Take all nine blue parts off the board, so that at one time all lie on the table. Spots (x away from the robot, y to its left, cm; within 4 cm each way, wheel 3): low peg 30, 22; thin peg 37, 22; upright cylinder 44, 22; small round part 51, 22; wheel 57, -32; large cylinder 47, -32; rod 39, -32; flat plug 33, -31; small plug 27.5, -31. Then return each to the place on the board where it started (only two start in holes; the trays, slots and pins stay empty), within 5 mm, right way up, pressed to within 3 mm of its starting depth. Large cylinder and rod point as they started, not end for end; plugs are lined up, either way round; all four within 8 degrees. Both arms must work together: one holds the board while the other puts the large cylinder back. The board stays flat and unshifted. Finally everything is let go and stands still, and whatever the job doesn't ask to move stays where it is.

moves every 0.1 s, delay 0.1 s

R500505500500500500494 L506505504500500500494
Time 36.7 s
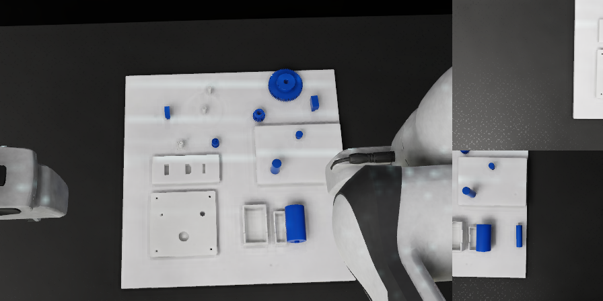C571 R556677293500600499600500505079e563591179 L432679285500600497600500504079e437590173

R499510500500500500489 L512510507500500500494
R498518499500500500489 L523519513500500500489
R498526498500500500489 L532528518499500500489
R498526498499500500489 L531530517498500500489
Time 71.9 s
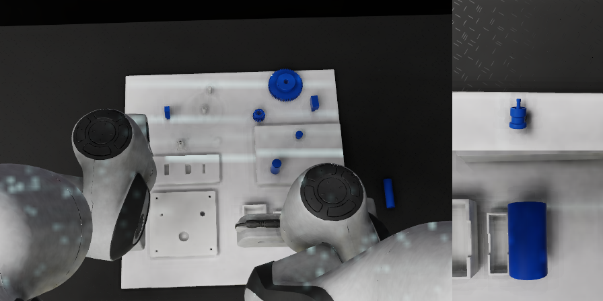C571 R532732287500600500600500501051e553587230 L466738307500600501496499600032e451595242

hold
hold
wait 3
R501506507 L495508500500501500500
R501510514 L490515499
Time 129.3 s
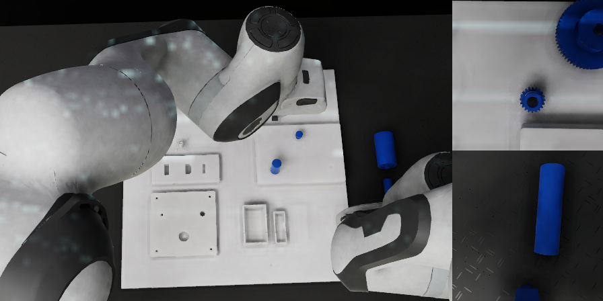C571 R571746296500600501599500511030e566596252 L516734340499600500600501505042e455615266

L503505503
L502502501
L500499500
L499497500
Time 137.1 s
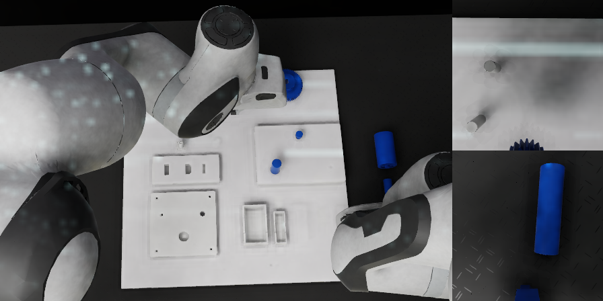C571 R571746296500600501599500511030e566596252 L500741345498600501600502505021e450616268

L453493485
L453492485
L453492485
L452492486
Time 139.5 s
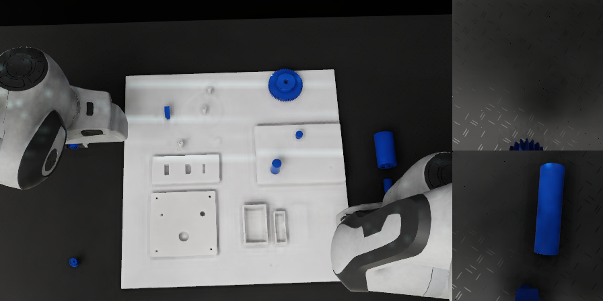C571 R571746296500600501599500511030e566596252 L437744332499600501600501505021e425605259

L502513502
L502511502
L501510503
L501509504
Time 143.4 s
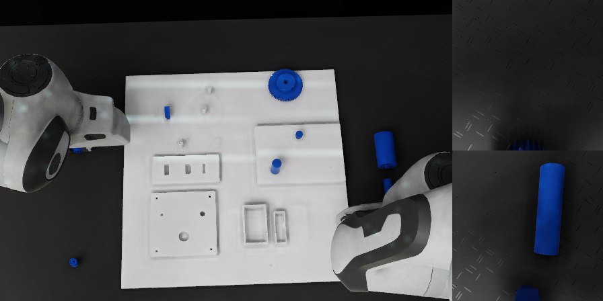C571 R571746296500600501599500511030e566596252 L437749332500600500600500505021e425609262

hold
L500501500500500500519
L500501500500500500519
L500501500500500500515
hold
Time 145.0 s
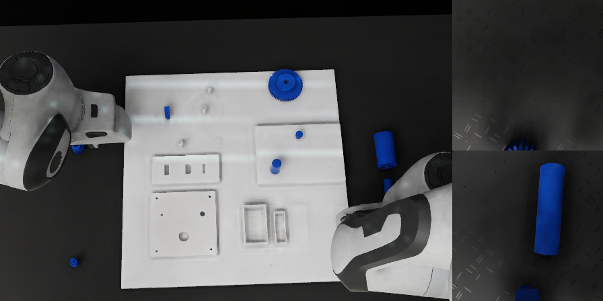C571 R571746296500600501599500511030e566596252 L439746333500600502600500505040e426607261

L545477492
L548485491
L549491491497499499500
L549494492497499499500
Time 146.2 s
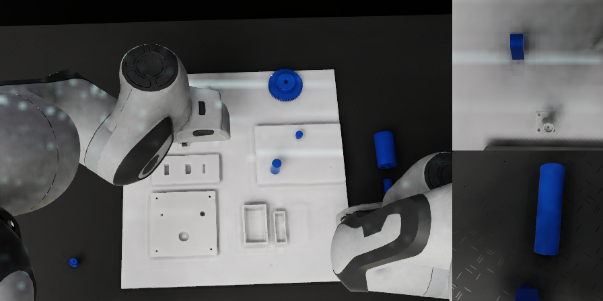C571 R571746296500600501599500511030e566596252 L480737330499600502600501504040e443603257

L551500501497499499500
L552502502497499499500
L553504502496498499500
L553505502496498499500
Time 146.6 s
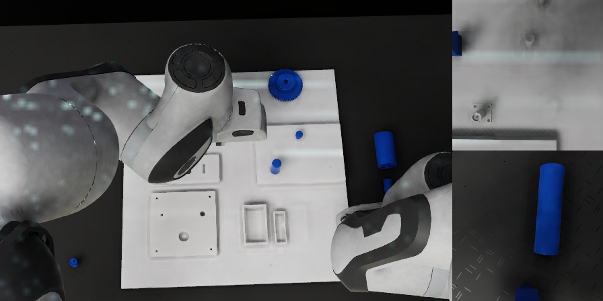C571 R571746296500600501599500511030e566596252 L495734329499600503600501504040e448604257

L554505503496498499500
L554505503496499499500
L554505503496499499500
L553505503496499499500
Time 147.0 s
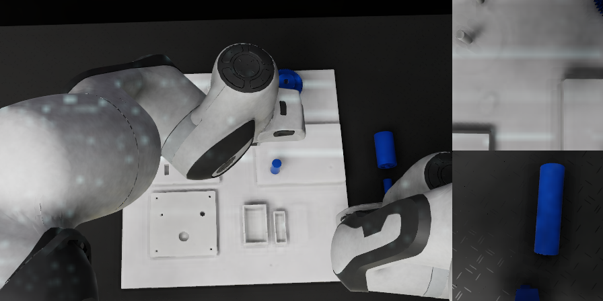C571 R571746296500600501599500511030e566596252 L509733329499600503600501504040e454606258

L539506504496498499500
L536506504496498499500
L531506504496498499500
L530505504496499499500
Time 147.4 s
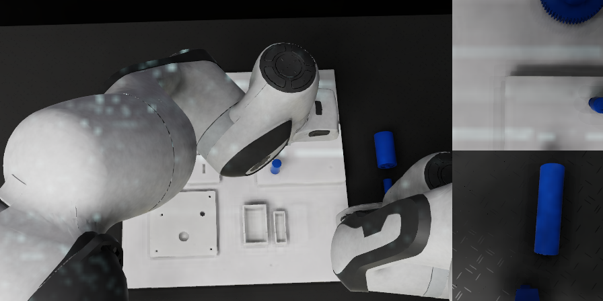C571 R571746296500600501599500511030e566596252 L521733329499600503600501504040e459609259

L529505503496499499500
L525505502496499499500
L522506502495498499500
L519506502495498499500
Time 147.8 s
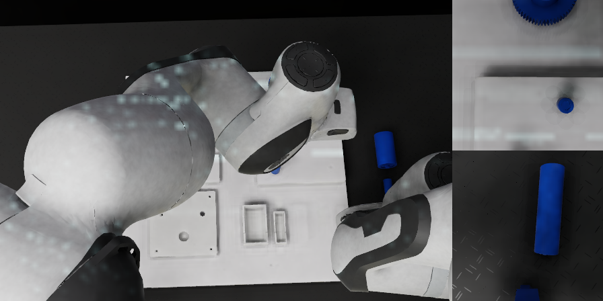C571 R571746296500600501599500511030e566596252 L527732329499600504600501504040e462611260

L517506503496498499500
L517506503496499499500
L517505502496499499500
L517505502496499500500
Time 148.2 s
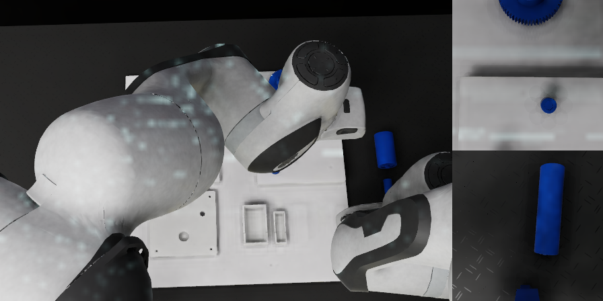C571 R571746296500600501599500511030e566596252 L530732329500600503600500504040e463612260

L515505502496499500500
L512506502496499500500
L509506502496499499500
L507506502496499499500
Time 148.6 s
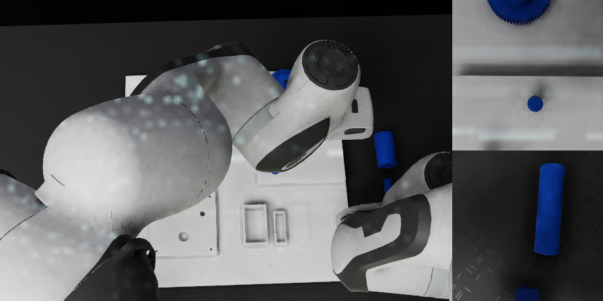C571 R571746296500600501599500511030e566596252 L533732329499600503600501504040e464613260

L506506503496499499500
L506506503496499499500
L505504502
L503502501
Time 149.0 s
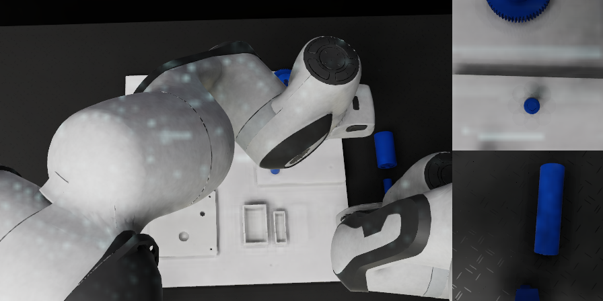C571 R571746296500600501599500511030e566596252 L534733329500600501600500506040e465614261

hold
hold
L498498499
L498498499
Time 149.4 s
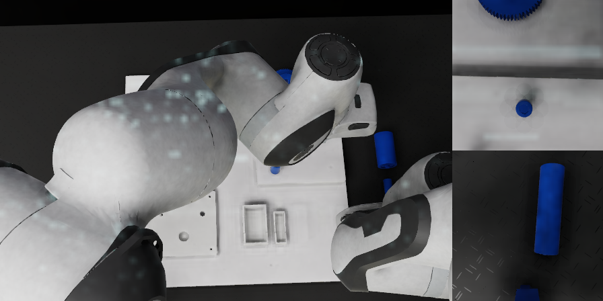C571 R571746296500600501599500511030e566596252 L535734330500600499600500506040e465616262

L498498499
L498498499
L498498499
L498498499
L498498499
L498498499
L498498499
L498498499
L498498499
L498498498
L499499498
L499499498
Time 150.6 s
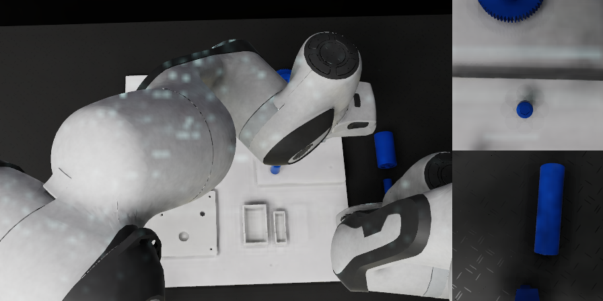C571 R571746296500600501599500511030e566596252 L534734330501600499600500505040e465616262

L499500498
hold
hold
hold
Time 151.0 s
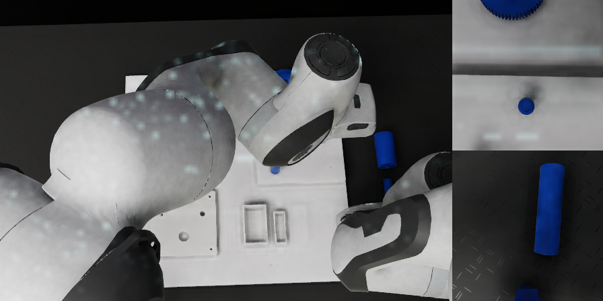C571 R571746296500600501599500511030e566596252 L534734329500600499600500505040e465615262

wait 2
L500505505501500500494
L500509510501500500494
L500516514
L501521516
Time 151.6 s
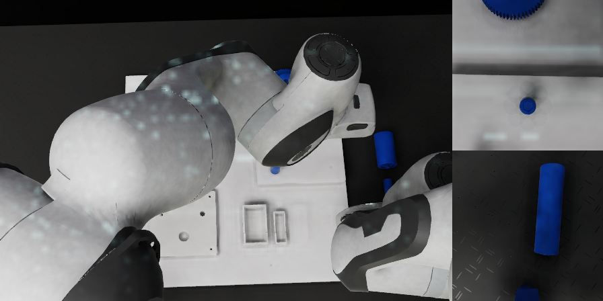C571 R571746296500600501599500511030e566596252 L534734329500600499600500505030e465615262

L503524517
L505526516
L507525515
L508522514
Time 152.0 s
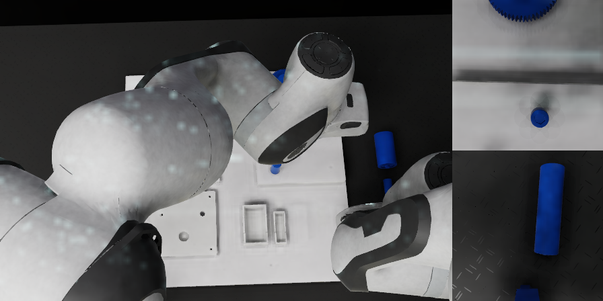C571 R571746296500600501599500511030e566596252 L532737331499600498600501506031e465617263

L509519513
L509517512
L508515511
L508515511
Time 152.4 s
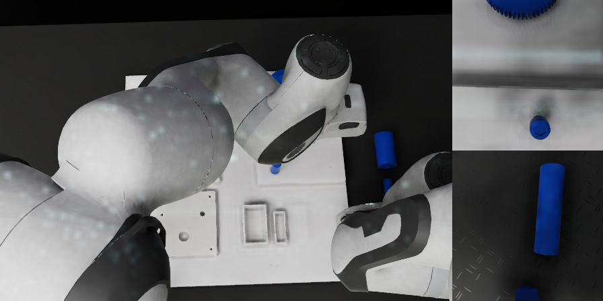C571 R571746296500600501599500511030e566596252 L532740331500600498600501506031e466619265

L507514511
L507513511
L507513511
L508513511
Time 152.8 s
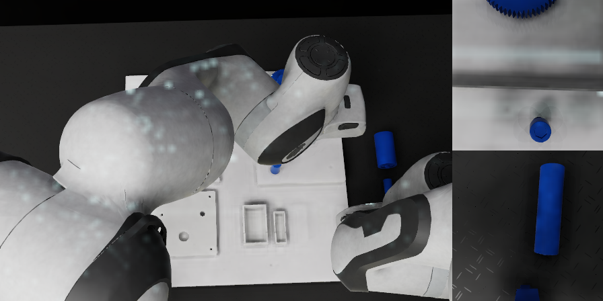C571 R571746296500600501599500511030e566596252 L532741331500600498600500506031e466620265

L508514511
L507514509
L506512507
L504509504
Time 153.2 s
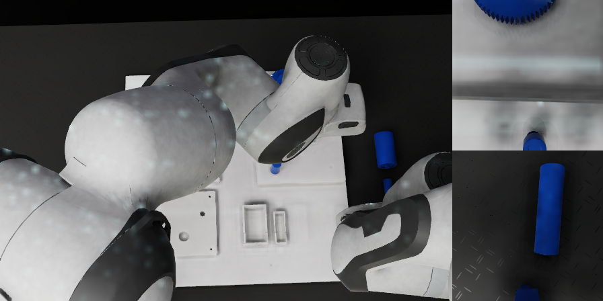C571 R571746296500600501599500511030e566596252 L533743333501600499600499506031e466622266

L503505504
L503502504
L502501503
L502501503
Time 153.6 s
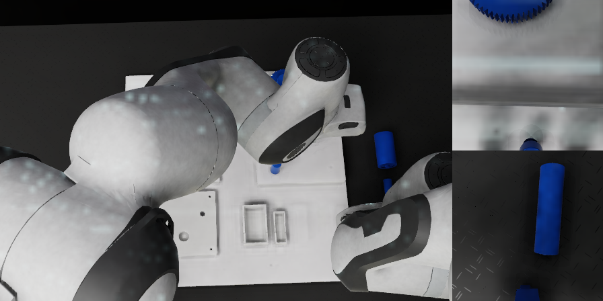C571 R571746296500600501599500511030e566596252 L533744334501600498600499506031e467623267

L502502503
L502502502
L502502501
L501501501
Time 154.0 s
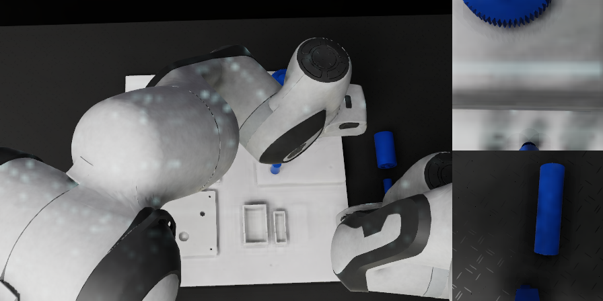C571 R571746296500600501599500511030e566596252 L534744334500600500600500505031e467623267

hold
hold
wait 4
L500500499500499500494
L500500499500499500494
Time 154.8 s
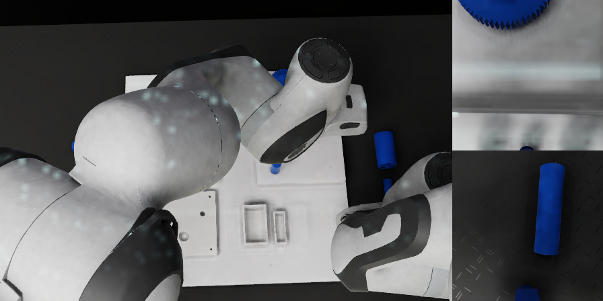C571 R571746296500600501599500511030e566596252 L534745334500600500600500505031e468623267

L500500499500500500489
L500500499500500500490
L500500499499500500489
L500500499499500500494
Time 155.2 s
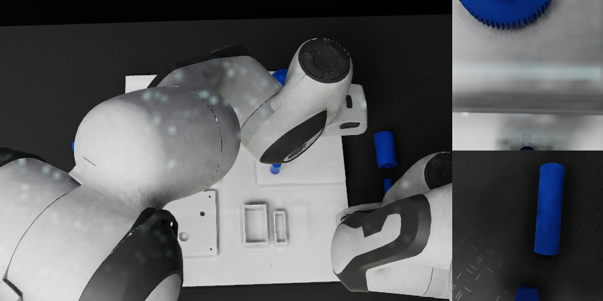C571 R571746296500600501599500511030e566596252 L534745334500600500600500505011e468623267

L500500499499500500495
L500500499499500500495
L500500499499500500504
hold
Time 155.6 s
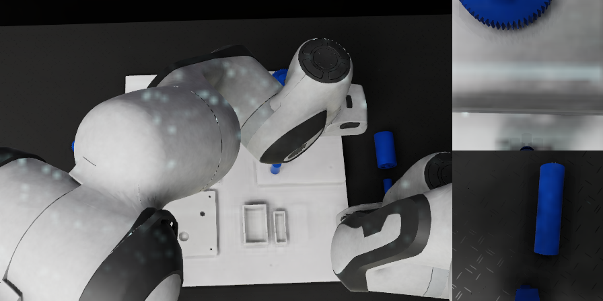C571 R571746296500600501599500511030e566596252 L534745334500600500600500505011e468623267

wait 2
L500497499
L500494499
L500491499
L500489500
L499486499
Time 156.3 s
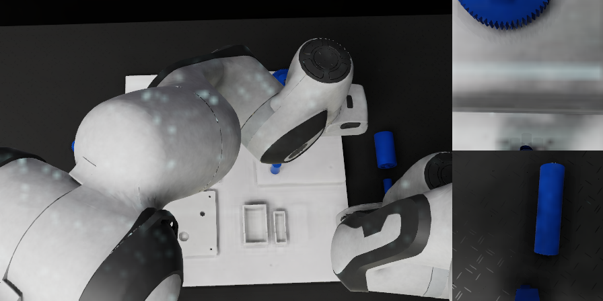C571 R571746296500600501599500511030e566596252 L534745334500600500600500505011e468623267

L499483499
L494476497
L488470495
L474471490
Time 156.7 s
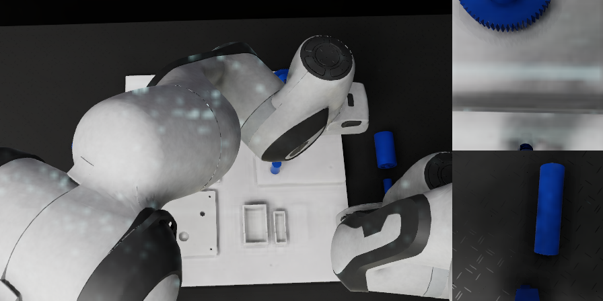C571 R571746296500600501599500511030e566596252 L534743335500600500600500505011e467622266

L460474484
L457480483
L451485479
L450488477
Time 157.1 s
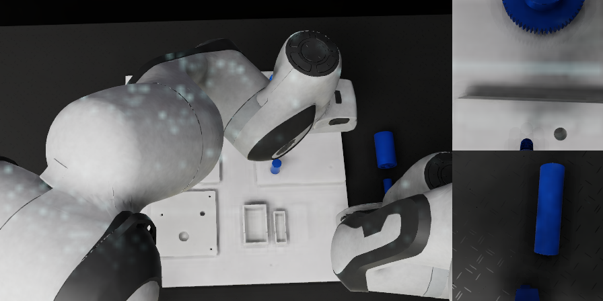C571 R571746296500600501599500511030e566596252 L527739333499600500600501506011e463617264

L448490474
L460490478
L459489478
L457488478
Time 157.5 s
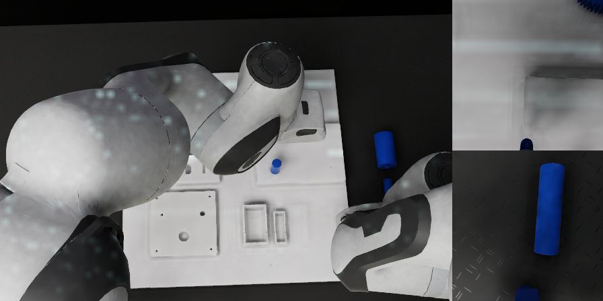C571 R571746296500600501599500511030e566596252 L515739329498600499600502506011e458611261

L452489476
L461489480
R500496500 L458489479
R500493500 L456489479
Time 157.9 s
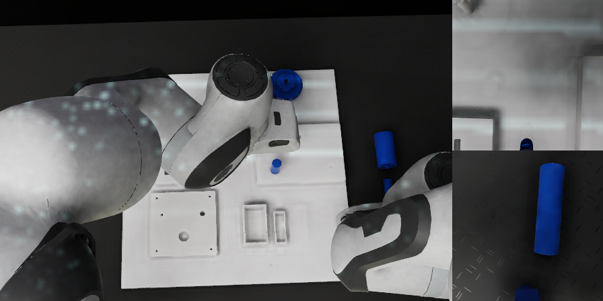C571 R571746296500600501599500511030e566596252 L505738324499600499600501506011e453607258

R500489500 L451490477
R500489500 L460490480
R497483501 L458489480
R494478503 L456489479
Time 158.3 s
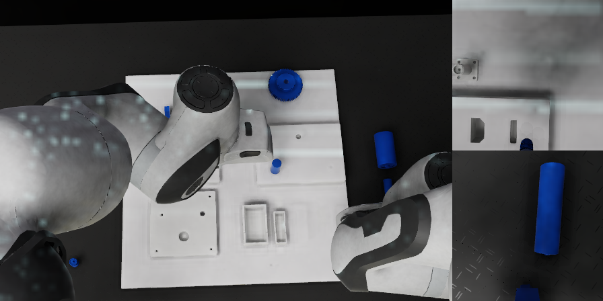C571 R571746296500600500599500511030e566595252 L494738320499600498600501506011e449603255

R492472505 L451489477
R492474504 L460490481
R484475507 L457490480
R478477509 L455490479
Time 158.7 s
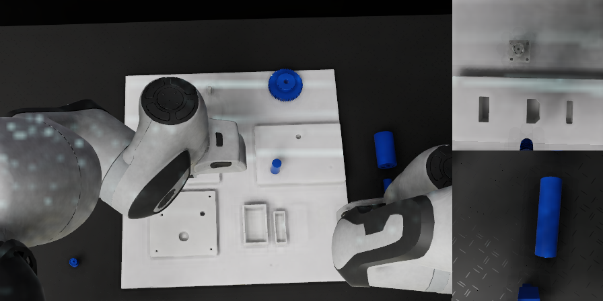C571 R571743297500600500599500511030e565593248 L484738316499600498600501506011e445600252

R471478511 L450490477
R475482509 L460490481
R473483512 L457490480
R472485515 L456490480
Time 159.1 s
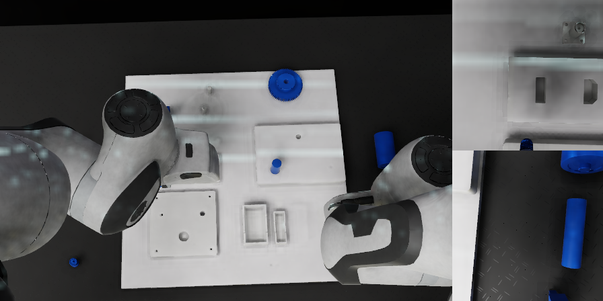C571 R565739299500600500599500512030e563592245 L473738312500600498600500506011e442597249

R468486518 L451491477
R473487515 L460491481
R472487515 L457491480
R471488516 L456490479
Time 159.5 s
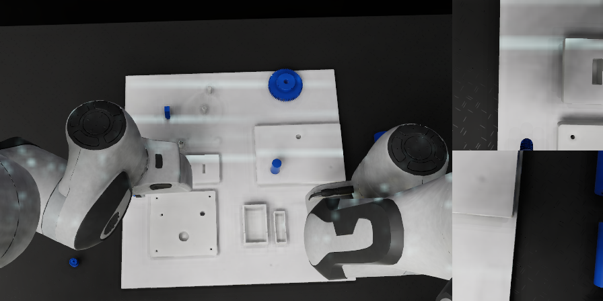C571 R558738302500600501599500512030e560591245 L463738308500600498600500505011e439595246

R467488518500503500500 L451491477
R473489515 L460491480
R469490517 L458492479
R465490519 L457492479
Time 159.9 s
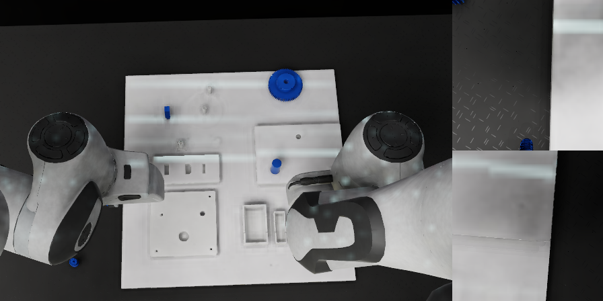C571 R550736306500600501599500511030e558591245 L452738304500600497600500505011e436593243

R468491518 L461493480
R462492521 L465498482
R459493523499502499500 L471504483
R465495521 L480504486
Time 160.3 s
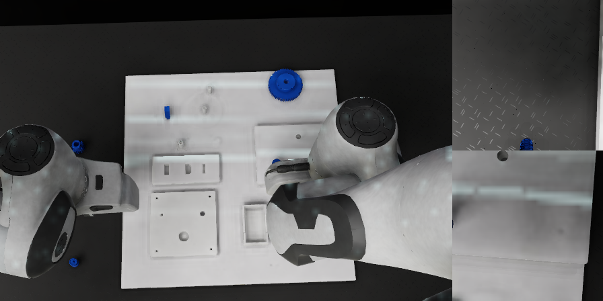C571 R541734310499600501599500510030e555591244 L443738300500600498600500506011e433592241

R462497523 L487507488
R459498524499502500500 L492509491
R465499521 L495509493
R462499523499503499500 L497511494
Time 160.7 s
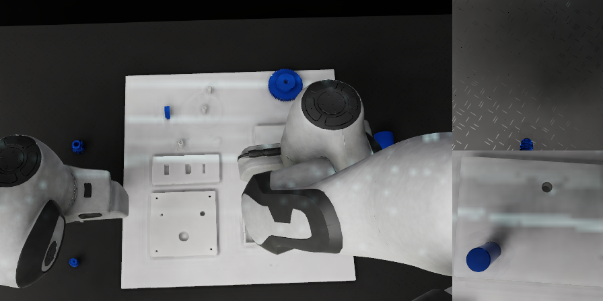C571 R531732315499600502600500509030e552592246 L439739298500600499600500506011e432593241

R459498524498503499500 L499513494
R465499521498502499500 L499511495
R461498523 L499510496
R459498524499502499500 L499509497
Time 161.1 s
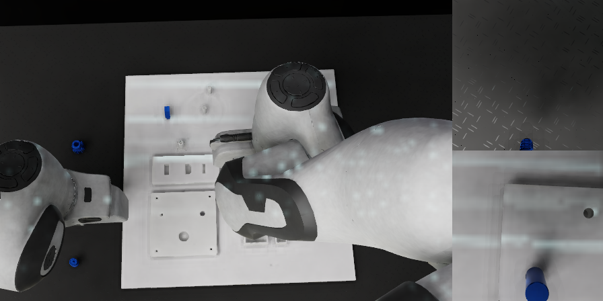C571 R522731320499600501600501508030e549594248 L439742297500600498600500505011e432594243

R464498521 L499507498
R460497523 L499507498
R458497524499503499500 L499506499
R464497521 L499506499
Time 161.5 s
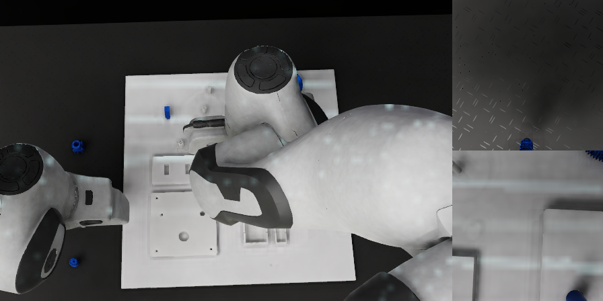C571 R512730325499600501600501507030e546596251 L439743297500600498600500505011e432595245

R461497523 L499505500
R458497524 L499505500
R463497521 L499505500
R459497523 L498504499
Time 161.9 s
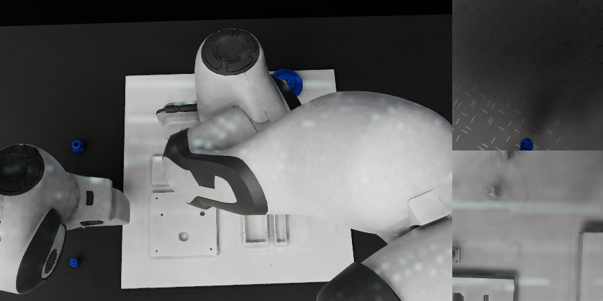C571 R502728330499600500600501506030e543599254 L439744297500600498600500505011e432595246

R457496524500502499500 L498504499
R463497521 L498504499
R462498522 L499504499
R463500521 L499504499
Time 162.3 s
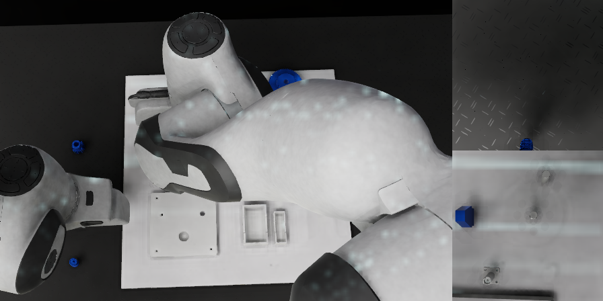C571 R492727335499600500600501506030e539602257 L439745297500600499600500505011e432596246

R465501520 L500503498
R468504518 L500502499
R472506515
R476507513500502499500
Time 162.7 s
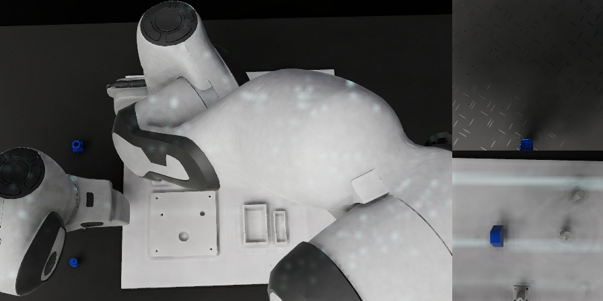C571 R484728339499600500600501506030e536606261 L439745297500600499600500505011e432596247

R480506511
R483504509
R486503507
R488504505
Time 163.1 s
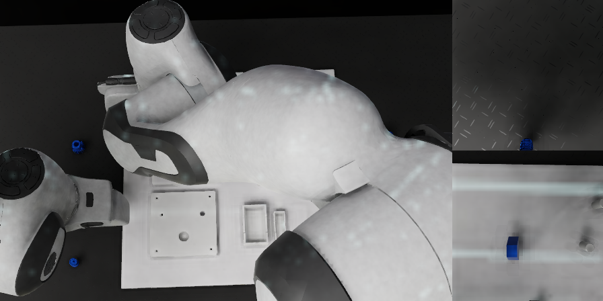C571 R481731341499600500600501505030e534609263 L439746297500600500600500505011e432596247

R489505504 L500501499
R489506504
R489504505
R489501505
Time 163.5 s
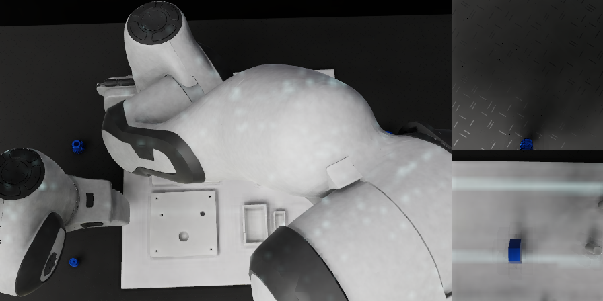C571 R480733341499600499600501505030e533611264 L439746297500600500600500505011e432596248

R490499505
R490497504
R490497504
R491497503
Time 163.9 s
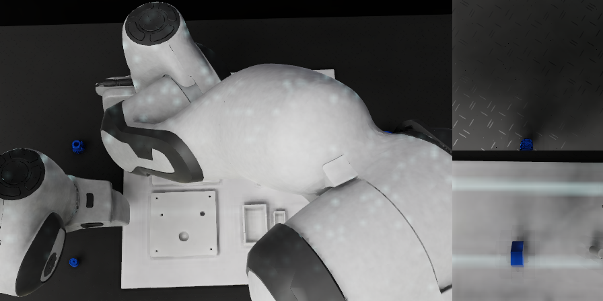C571 R479734342499600500600501505030e532612265 L439746297500600499600500505011e432596248

R495499502
hold
R502501501
R503500501
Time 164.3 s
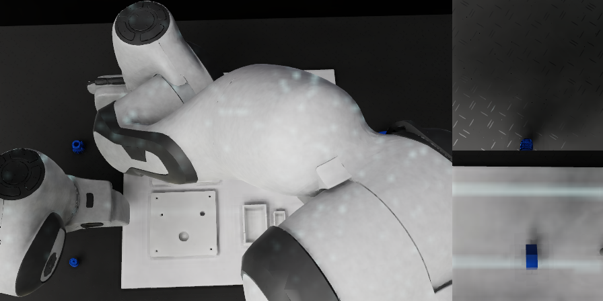C571 R477733342499600501600500504030e531612265 L439746297500600499600500505011e432596248

R502500500
hold
hold
hold
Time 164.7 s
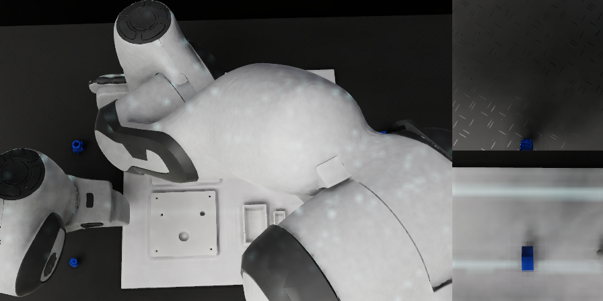C571 R477734343500600500600500504030e531612265 L439746297500600499600500505011e432596248

R500505503 L500499499500500500519
R500510508 L500499499500500500519
R500517511 L500499499500500500515
R500522513
R499523512500499500500
